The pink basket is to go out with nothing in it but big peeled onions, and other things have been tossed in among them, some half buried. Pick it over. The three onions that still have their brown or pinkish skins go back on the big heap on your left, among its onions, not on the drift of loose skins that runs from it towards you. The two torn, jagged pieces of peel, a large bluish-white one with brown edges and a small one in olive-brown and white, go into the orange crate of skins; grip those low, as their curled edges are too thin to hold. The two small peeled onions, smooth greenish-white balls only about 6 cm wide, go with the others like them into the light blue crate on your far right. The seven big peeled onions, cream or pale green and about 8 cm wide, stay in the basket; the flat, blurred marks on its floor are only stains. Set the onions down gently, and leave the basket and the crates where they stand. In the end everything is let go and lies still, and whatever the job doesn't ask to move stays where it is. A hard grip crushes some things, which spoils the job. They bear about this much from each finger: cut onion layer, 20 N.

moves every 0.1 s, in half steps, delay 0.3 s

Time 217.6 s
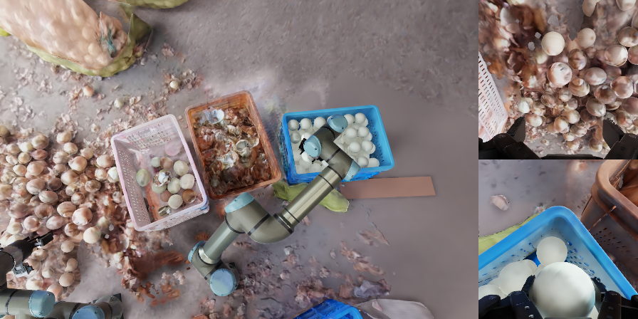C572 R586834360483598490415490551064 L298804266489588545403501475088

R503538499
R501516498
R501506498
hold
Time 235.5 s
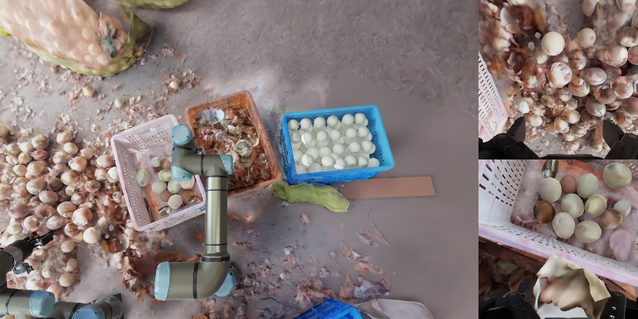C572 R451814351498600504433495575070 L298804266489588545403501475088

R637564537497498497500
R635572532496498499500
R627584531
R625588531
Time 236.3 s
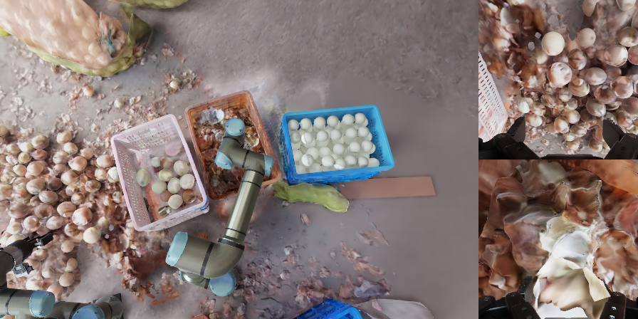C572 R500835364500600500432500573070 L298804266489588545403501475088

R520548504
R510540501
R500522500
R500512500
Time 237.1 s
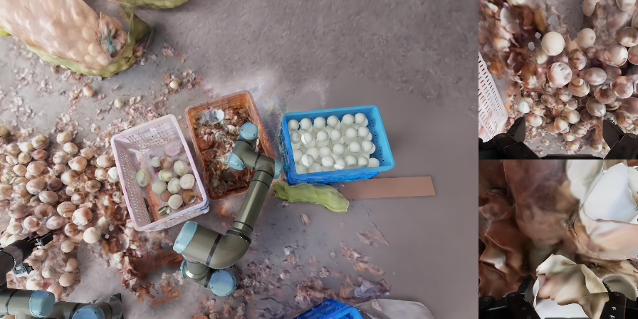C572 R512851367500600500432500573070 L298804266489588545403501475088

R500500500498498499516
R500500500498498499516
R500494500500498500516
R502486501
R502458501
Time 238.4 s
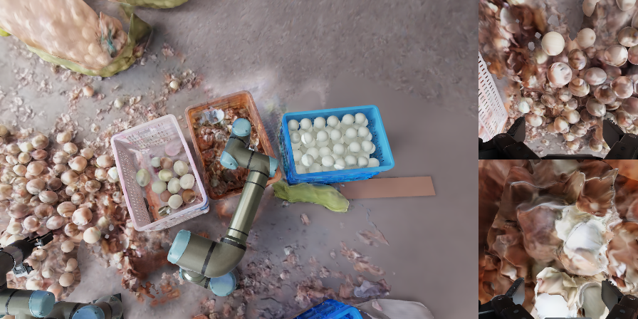C572 R501833361500600499431501572086 L298804266489588545403501475088

R366478433489484494500
R364492434487484494500
R364502434487482494500
R365518432487482496500
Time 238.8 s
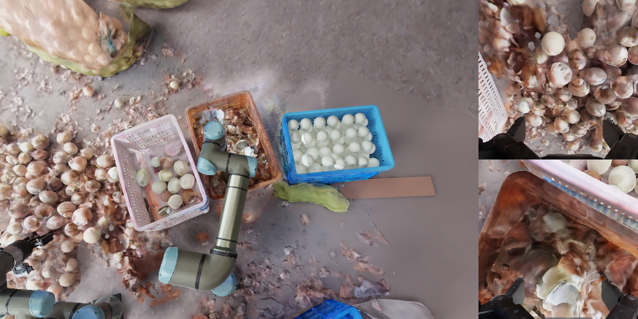C572 R477825350504600493425508565086 L298804266489588545403501475088

R366528433486480497500
R372546434485482501500
R376556436486480504500
R384576436488482504500
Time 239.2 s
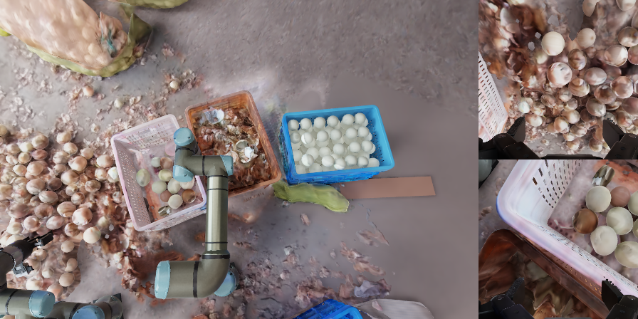C572 R453827338508599486418515556086 L298804266489588545403501475088

R390584438488480504500
R399600441487482506500
R405604443487482508500
R410612447489486509500
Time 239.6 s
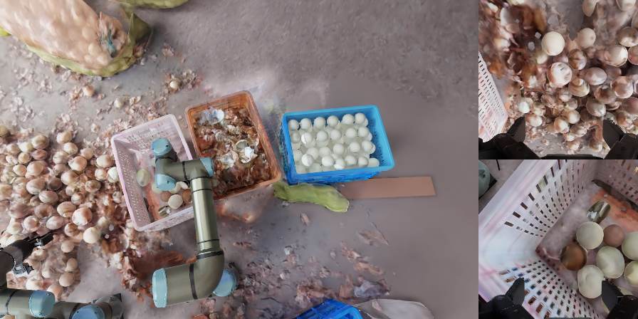C572 R428840325509597478412518543086 L298804266489588545403501475088

R412614448489486507500
R415616453492488506500
R416616453492488506500
R433604461494490504500
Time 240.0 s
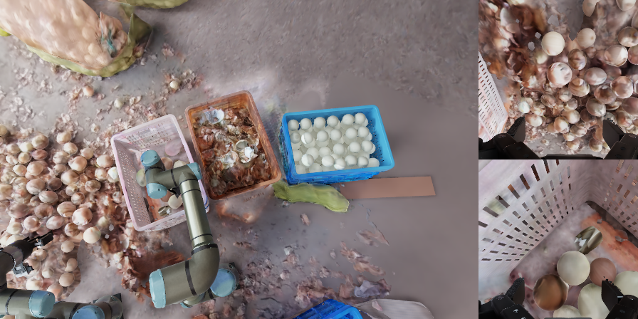C572 R414857316507596472407516534086 L298804266489588545403501475088

R450594467495492503500
R478566478
R490548484
R501520492
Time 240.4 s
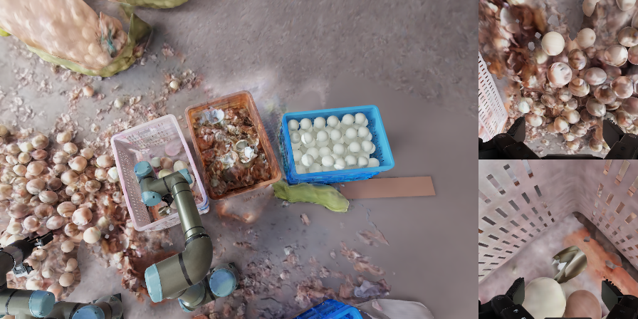C572 R400877309506595468405515527086 L298804266489588545403501475088

R499508496
hold
hold
hold
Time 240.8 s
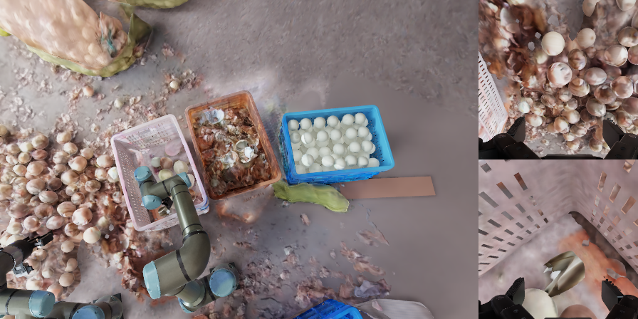C572 R398885306506594468404515525086 L298804266489588545403501475088

hold
R499516496502502501500
R499532491
R500542487
R500540487499500502500
R503540486
R502538488
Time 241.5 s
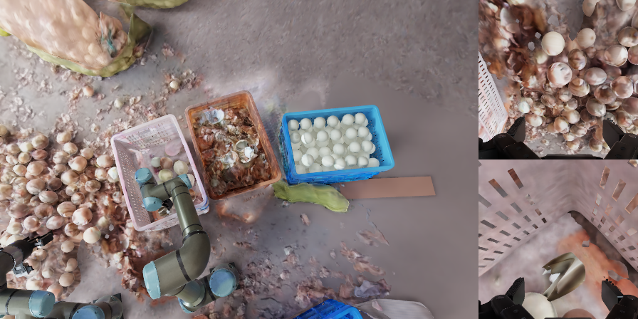C572 R398888305505595468405514526086 L298804266489588545403501475088

R504538489
R502538488
R501534490
R501528492
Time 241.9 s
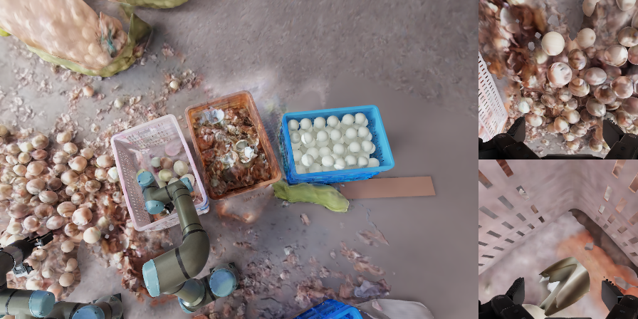C572 R398895303505595468404513526086 L298804266489588545403501475088

R501516496
R501508496
R500502500500500500460
R500500500500500500460
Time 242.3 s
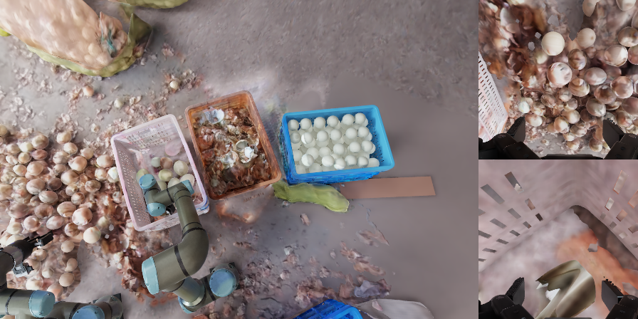C572 R398900301505595468404513526086 L298804266489588545403501475088

R499500502500500500460
R500500500500500500460
R499500502500500500460
R500502500500500500460
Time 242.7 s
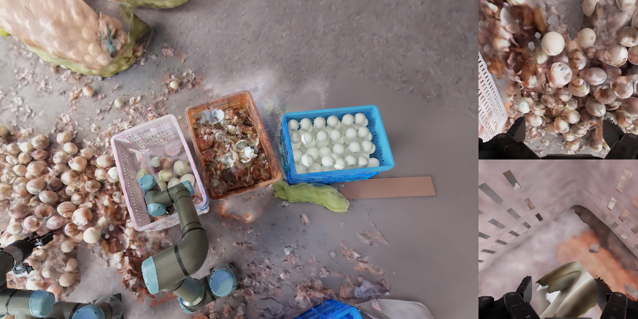C572 R398900301505595468404513526065 L298804266489588545403501475088

R500502500500500500460
R500502500500500500460
R499496502
R497490501
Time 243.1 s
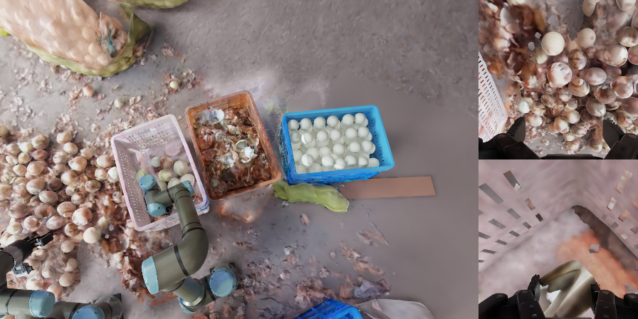C572 R398900301505595468404514526054 L298804266489588545403501475088

R494464504
R492440506
R502406520
R514392528
R536378545504500501490
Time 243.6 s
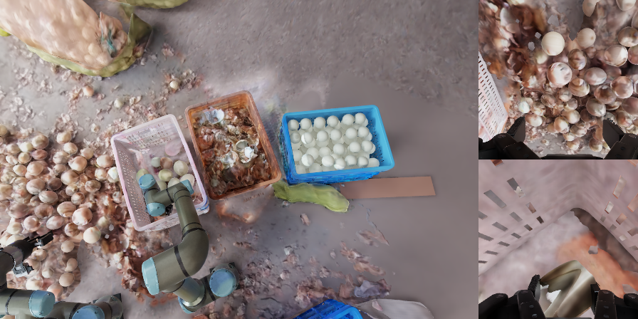C572 R398897301505595468404514526054 L298804266489588545403501475088

R550378552
R560376562508500501490
R561378564508500501490
R560380566512498502490
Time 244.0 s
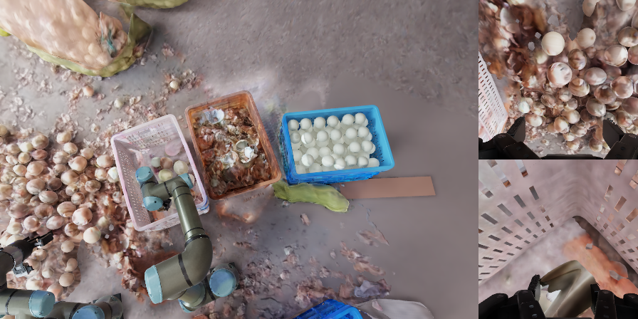C572 R401878306504595468404513526054 L298804266489588545403501475088

R561380569511498504490
R561382571512498502490
R562384573512500502490
R565388576514498503490
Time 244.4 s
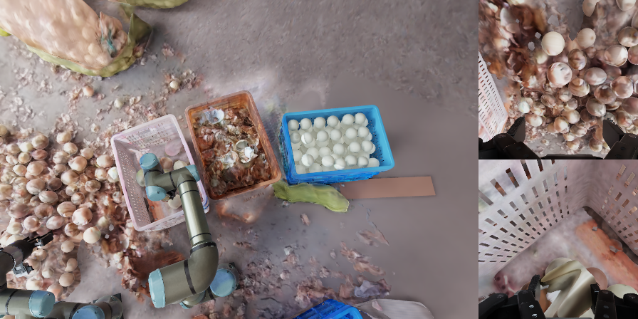C572 R412857317504596473404511526054 L298804266489588545403501475088

R569392578514498503490
R578402583514498503490
R583410586512498502490
R594434590512498502490
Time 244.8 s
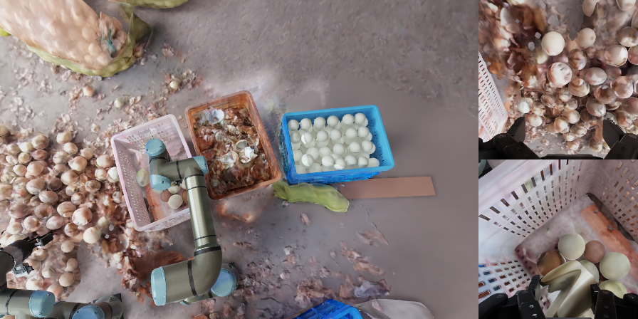C572 R423836330502598481404507526054 L298804266489588545403501475088

R602448593510498501490
R610476593510498501490
R613490597510498501490
R612518596510498501490
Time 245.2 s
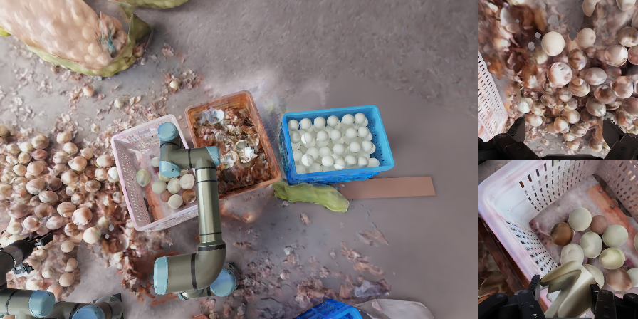C572 R438821346501599489403504526054 L298804266489588545403501475088

R606532598508500501490
R594562592508500501490
R581578586508500501490
R556594561506498500490
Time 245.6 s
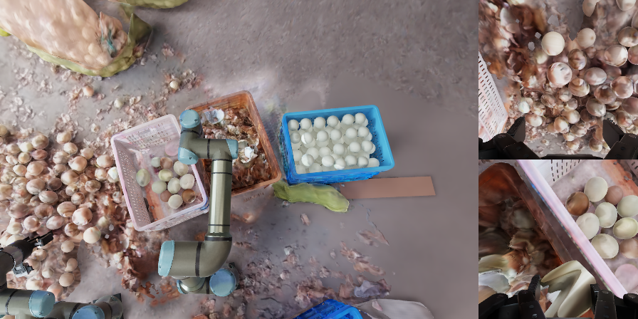C572 R458821363500600495403501525053 L298804266489588545403501475088

R536594544
R516584520502498501490
R511570510
R504550501
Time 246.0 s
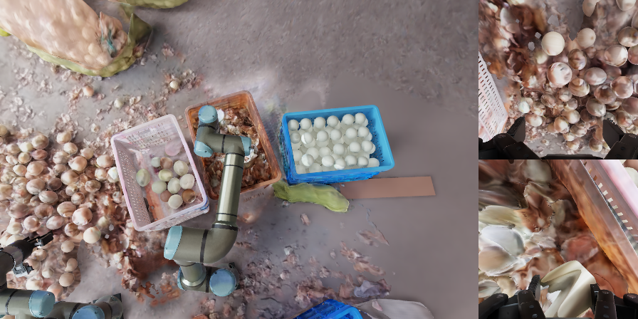C572 R471835377500600499403500524053 L298804266489588545403501475088

R502536501
R502522501
R500510500
hold
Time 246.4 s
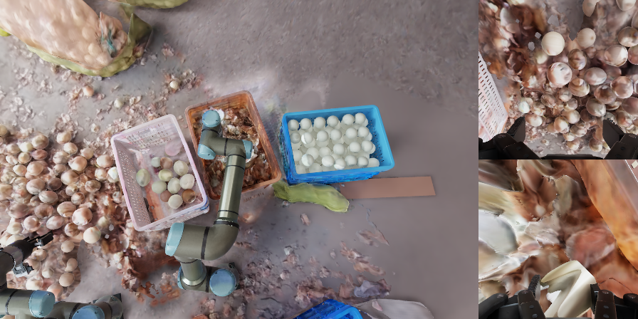C572 R473846379499600500403499524053 L298804266489588545403501475088

hold
hold
R502502501500500500516
R502500501500500500516
R502494501500500500516
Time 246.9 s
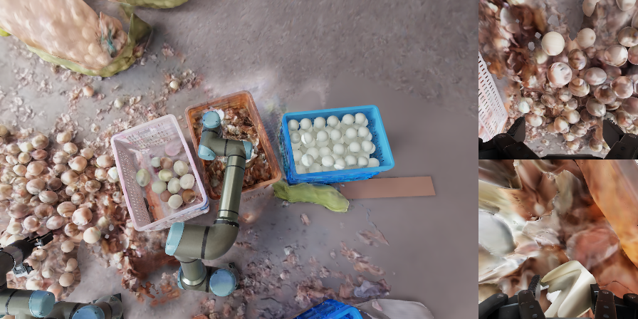C572 R473848379499600500403499524053 L298804266489588545403501475088

R500488500500500500512
R500458500
R500434500
R471404499501498498505
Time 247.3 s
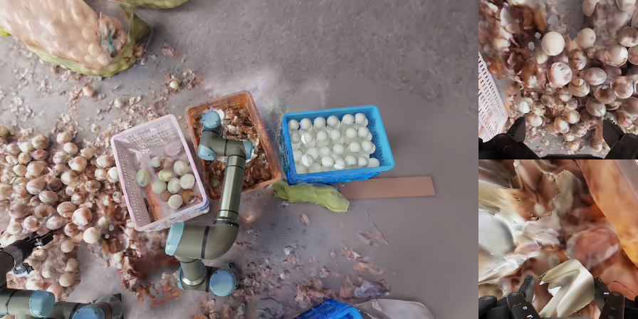C572 R473848379499600500403499524069 L298804266489588545403501475088

R442396496501496496505
R399406492501488492505
R379424491502480488500
R356456490499470483500
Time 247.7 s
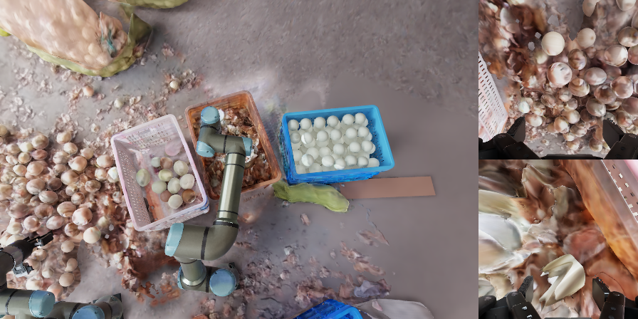C572 R470836379500600500403500523071 L298804266489588545403501475088

R351476491498466480500
R349506490496462482500
R351522493494460481500
R359550493490456484500
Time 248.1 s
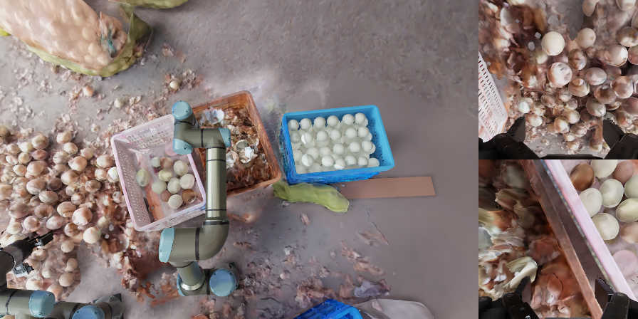C572 R448824377508600500401508510074 L298804266489588545403501475088

R363564493489456488500
R378588493487456494500
R386598496486456497500
R399614500485456501500
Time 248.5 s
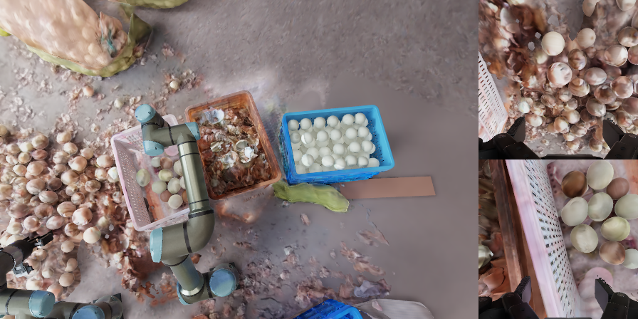C572 R421829376519598499403518484074 L298804266489588545403501475088

R405620500483458507500
R413628503484460510500
R417632502484462510500
R418632505487466508500
